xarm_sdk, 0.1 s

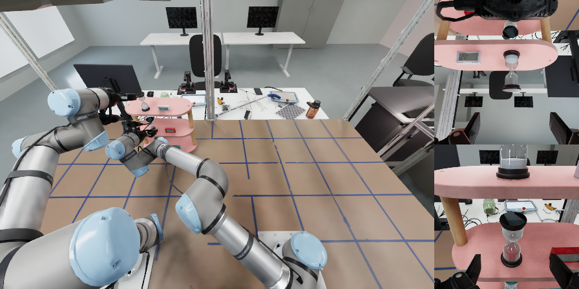R 611 369 273, 93 -5 -37, -5 -100 0, 88. L 559 374 517, 88 -5 -47, 6 100 0, 88. Camera -123 -47 917, 68 0 -73, 0 -100 0
right.set_servo_cartesian([610.5, 368.5, 273.0, 179.7, -68.2, -2.8])
right.set_gripper_position(850)
left.set_servo_cartesian([558.8, 374.0, 517.3, -179.7, 62.0, 176.8])
left.set_gripper_position(850)

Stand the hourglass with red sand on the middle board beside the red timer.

right.set_servo_cartesian([608.9, 368.0, 275.9, 179.9, -68.2, -3.1])
right.set_gripper_position(848)
left.set_servo_cartesian([558.7, 373.8, 517.5, -179.6, 61.9, 177.0])
